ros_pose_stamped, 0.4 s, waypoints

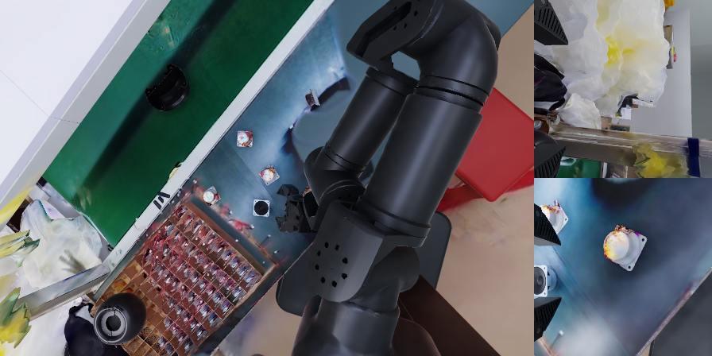R 170 -221 38, 41 8 -91, -19 98 1, 61. L 481 349 240, 94 -23 -25, -24 -97 -2, 108. Camera 94 -336 853, 16 6 -99, -96 -24 -17
right_pose: {position: {x: 0.1702, y: -0.2212, z: 0.0382}, orientation: {x: -0.091, y: 0.973, z: 0.023, w: 0.213}}
right_gripper: {position: 0.0609}
left_pose: {position: {x: 0.4806, y: 0.3489, z: 0.2397}, orientation: {x: 0.784, y: -0.101, z: 0.608, w: 0.069}}
left_gripper: {position: 0.1078}

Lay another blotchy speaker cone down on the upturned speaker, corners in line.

right_pose: {position: {x: 0.1025, y: -0.2630, z: 0.0447}, orientation: {x: -0.100, y: 0.995, z: -0.001, w: -0.001}}
right_gripper: {position: 0.0622}
